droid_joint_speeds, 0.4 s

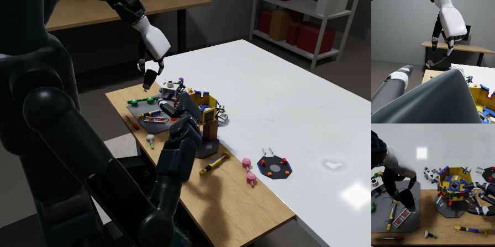R joints -23 -36 13 -31 12 19 31, 351 -61 265, -2 100 4, 99 1 10, 61, tips -25 38 215, -19 113 209, -28 67 143, -46 80 131, -69 90 130. L joints -132 44 -134 -23 -28 8 -8, 381 121 257, -14 -1 -99, 82 -56 -11, 43, tips 5 61 219, 0 123 214, 16 74 153, 34 84 140, 58 94 142. Camera -34 -789 747, 42 69 -58, 85 -52 -1

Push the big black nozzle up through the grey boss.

[-0.68, 0.16, 0.34, 0.41, 0.52, 0.11, 0.17, 0.30, 0.000, 0.000, 0.000, 0.000, 0.000, 0.000, 0.000, 0.000, 0.000, 0.000, 0.000, 0.000, 0.000, 0.000, 0.000, -0.48, 0.32, 0.06, -0.28, 0.54, -0.08, -0.23, 1.00, 0.000, 0.000, 0.000, 0.000, 0.000, 0.000, 0.000, 0.000, 0.000, 0.000, 0.000, 0.000, 0.000, 0.000, 0.000]
